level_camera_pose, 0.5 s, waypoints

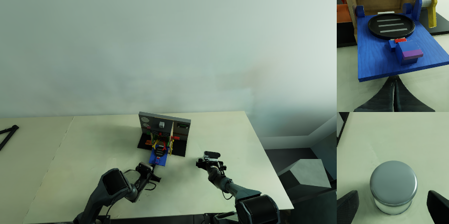R 250 858 363, 11 71 69, 99 -1 -15, 85. L -81 918 352, 40 43 81, 90 -1 -44, 0. Camera 936, 1 75 66, 100 -1 0
R562715341511571569599499485085 L480730338540543581590499456000

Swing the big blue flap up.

R563720345511571570599499485086 L480722339541543581590499456000
